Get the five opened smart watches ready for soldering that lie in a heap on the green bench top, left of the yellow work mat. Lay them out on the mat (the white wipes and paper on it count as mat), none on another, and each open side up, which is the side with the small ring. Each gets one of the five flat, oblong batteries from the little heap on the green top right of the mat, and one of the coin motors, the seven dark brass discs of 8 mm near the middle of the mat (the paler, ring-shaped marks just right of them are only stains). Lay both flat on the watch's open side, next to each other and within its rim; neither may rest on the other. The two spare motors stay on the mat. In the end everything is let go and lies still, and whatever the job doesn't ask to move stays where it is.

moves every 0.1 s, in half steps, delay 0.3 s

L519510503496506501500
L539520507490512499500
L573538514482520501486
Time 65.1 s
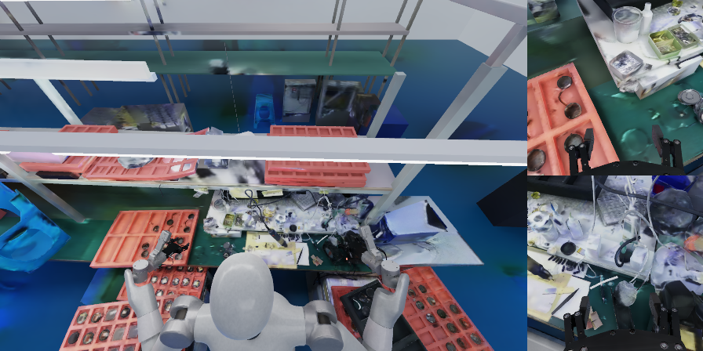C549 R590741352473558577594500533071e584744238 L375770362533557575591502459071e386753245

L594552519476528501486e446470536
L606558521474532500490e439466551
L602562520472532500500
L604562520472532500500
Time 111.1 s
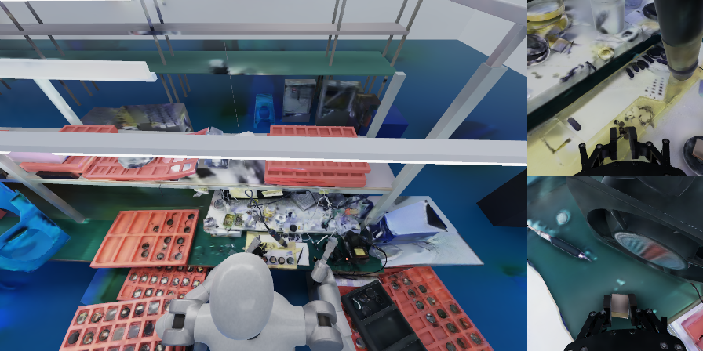C549 R574815349527585546585501448020e568757240 L489809371558550564574501432014e394761275

R397456498502452500490e520482485
R377468489500438500490e545470490
R379474489500436500490
R381478487500434498490
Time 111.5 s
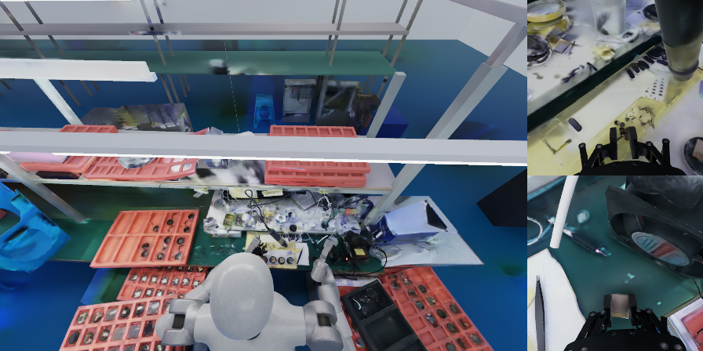C549 R567808349522585548590501457020e569756239 L489809372558550564574500433014e394761275

R377478489502436498490
R402482494502450498490
R427488496502464498490e545476550
R464492501502482498490e533480536
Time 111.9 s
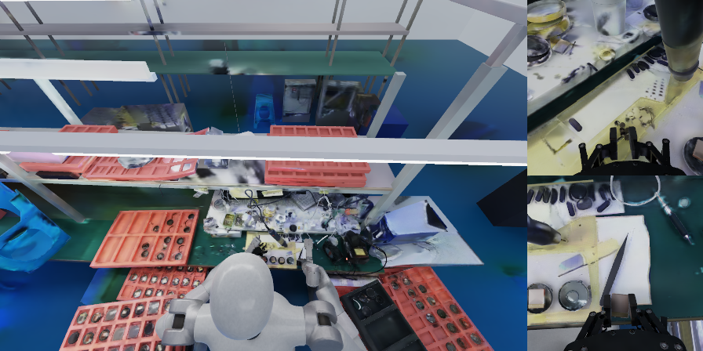C549 R542803347498585553600502501020e578750240 L489809372558549564574500433014e394761275

R493492505502494498490
R501494504
hold
hold
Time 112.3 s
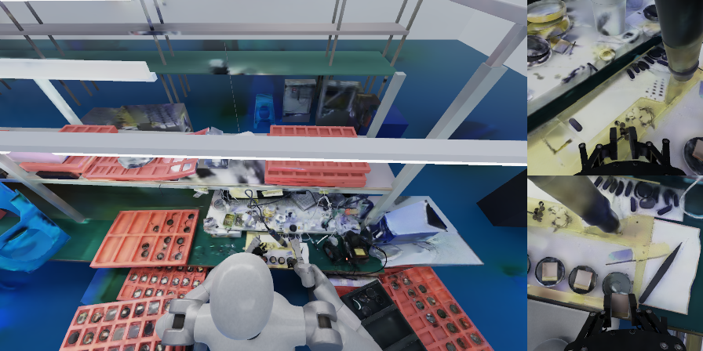C549 R529801346488585552598501522020e585746247 L489809372558549564574500433014e394761275

hold
R496520513504486499490 L512512512498490500500
R493544523506472501490 L524524527498482500500
R503554520504474499490 L527526518500488500500
R506550517504482497490 L518522510
R503530510502492498490 L507516503
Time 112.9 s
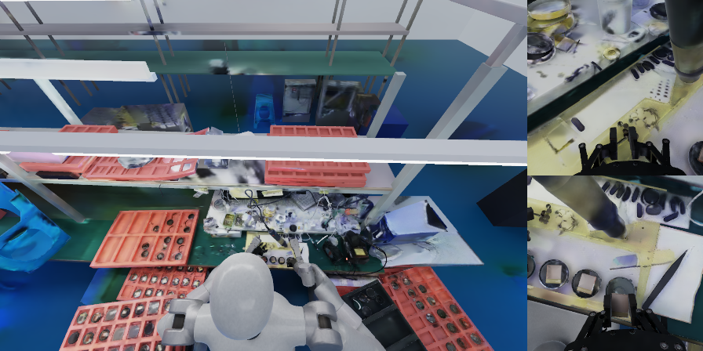C549 R528803347483583553596501529020e587744249 L489810374555550567577500436014e396762275

R502514502 L506506501
R502504500500500500517 L506502497500500500485
R502504500500500500517 L506502497500500500485
R502502500500500500513 L506502497500500500492
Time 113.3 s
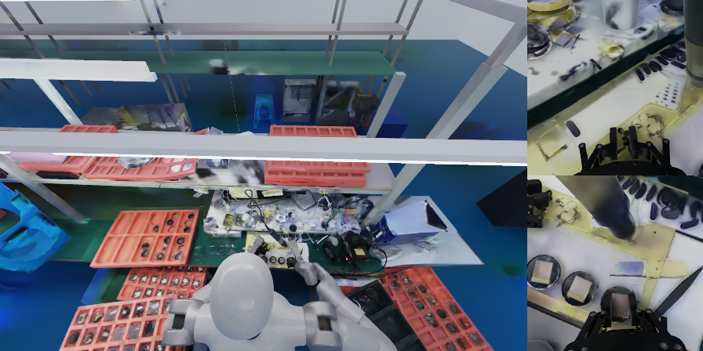C549 R528811350478582552592500539020e591741254 L491814376552550569580501439014e402764276

L504500497
L502500500
hold
hold
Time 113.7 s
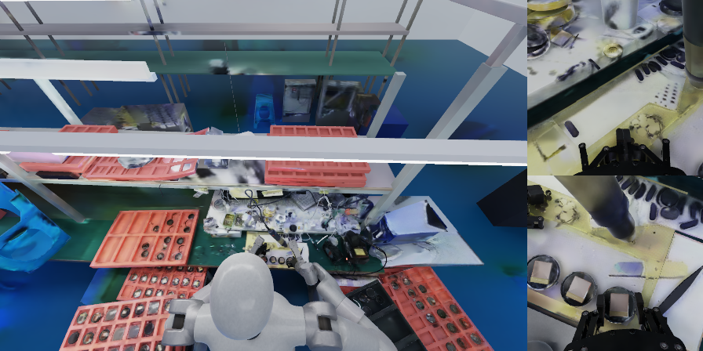C549 R528811350478582552592500539035e592741254 L492814376552550569580500440000e402764276

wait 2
R504482499
R508464499
R542458496500488500524 L502482500
R575462489502478500524 L502462498
R609470489503474495517 L534458469500520500500
R612480480499472496500 L562468439500540500500
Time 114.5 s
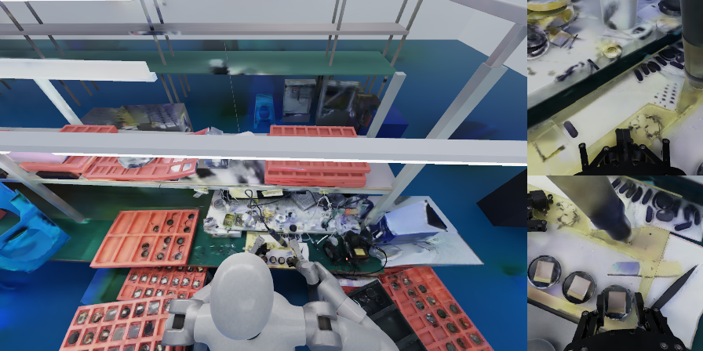C549 R529807350476582551591501541039e594736254 L492814376552550569580501439000e402764276

R596492482497478494500 L578480424500554500500
R572498484497484492500e517374550 L576488427500558500500
R535502487497492496500 L575492429502558502500e500490546
R521494505 L576494427502556502500e515492548
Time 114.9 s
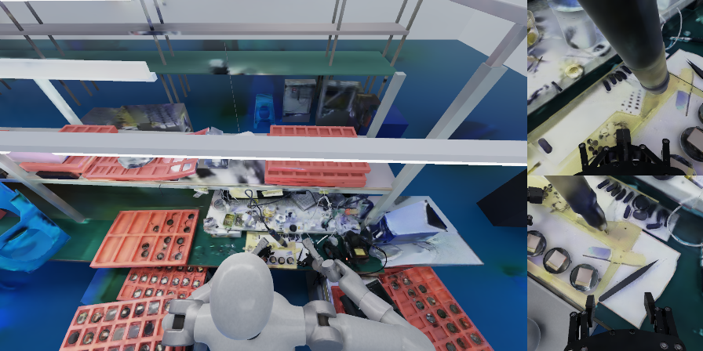C549 R547800349466580549583501556059e606710256 L502807367565550557566500425000e399763279

R503494508 L564496440500542500500
L547498461502530500500
L522500483500516500500
L507500495
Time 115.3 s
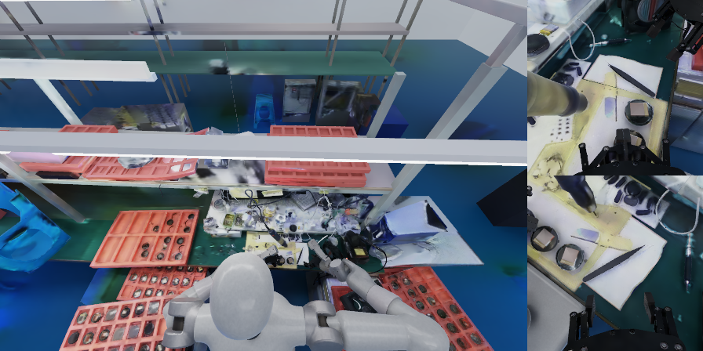C549 R553800347465582546580500560059e608696261 L517806351582550528532500405000e399760287

hold
hold
hold
L485498508500486500500
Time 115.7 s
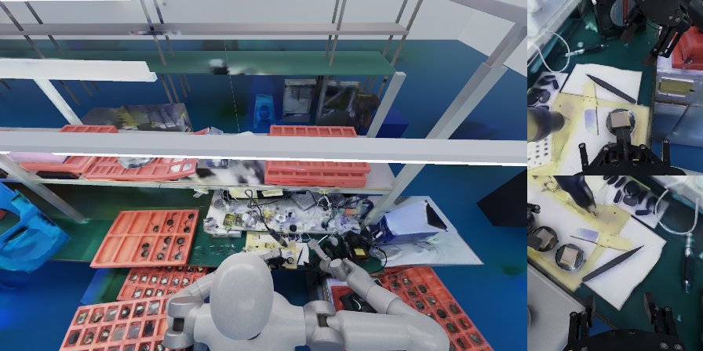C549 R554800347465582546580500560059e608696261 L522806348584551519522500402000e401760290

L470498518500472500500
L442502532500450498515
L425504543500434498515
L419512540498428498512
L423510539498426498500
L423512539498426498500e565522402
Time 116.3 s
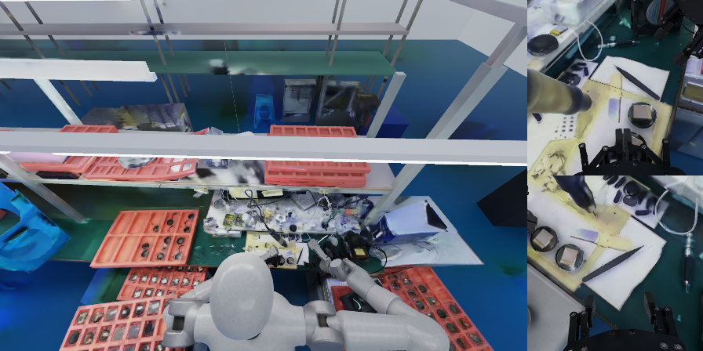C549 R554800347465582546580500560059e608696261 L514806354576550542548502412006e400762282

L421512539498428498500e581518416
L438514531497444496500
L457514522498460498500
L476508514500478500500
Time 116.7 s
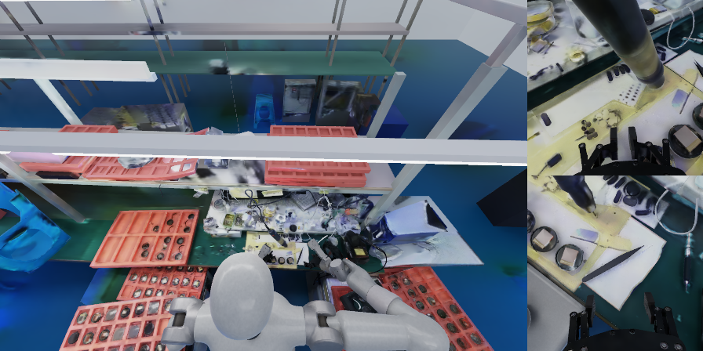C549 R554800347465582546580500560059e608696261 L497808364544550575586502448013e407766264

L492502503500494498500
L494502501
L494500503
L496500503
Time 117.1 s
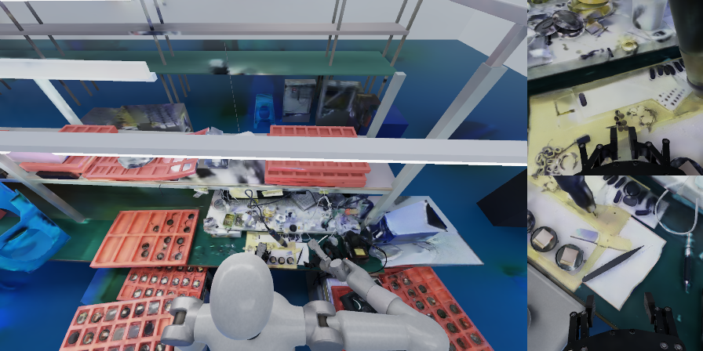C549 R554800347465582546580500560059e608696261 L490810367526550583595500470013e417767257

L496500501
hold
hold
hold
hold
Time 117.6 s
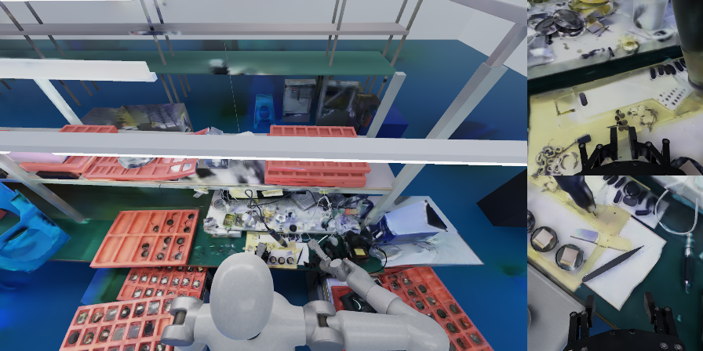C549 R554800347465582546580500560059e608696261 L490810367526550583595500470013e417767257

L503514510
L507526519
L509526521
L509518519
L506512511
